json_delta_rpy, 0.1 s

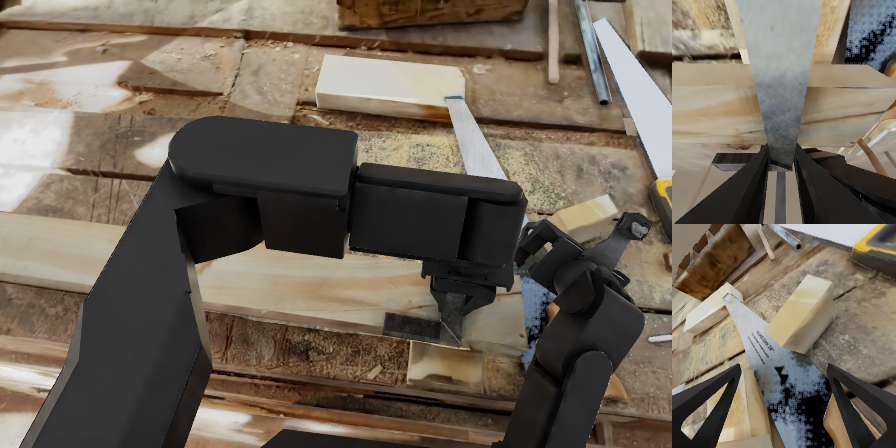R 438 -227 84, 76 2 -65, -33 -85 -41, 99. L 327 -79 123, -35 3 -94, -6 -100 -1, 27. Camera 125 13 748, 43 10 -90, 13 -99 -6

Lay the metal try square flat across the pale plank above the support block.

{"left": {"grip": 0.00}}
